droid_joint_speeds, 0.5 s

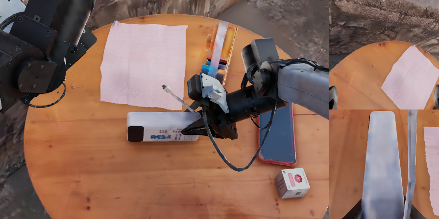R joints 8 129 90 -39 -55 -77, 426 -110 60, 1 83 -56, 100 1 3, 33. L joints -32 103 94 -40 -33 -66, 449 136 238, 75 17 -64, 53 -74 43, 98. Camera 8 0 707, 57 -8 -82, -5 -100 7

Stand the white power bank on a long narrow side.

[0.00, 0.00, 0.01, -0.02, -0.01, -0.02, 1.00, 0.00, 0.00, 0.00, -0.01, 0.00, 0.00, 0.00]
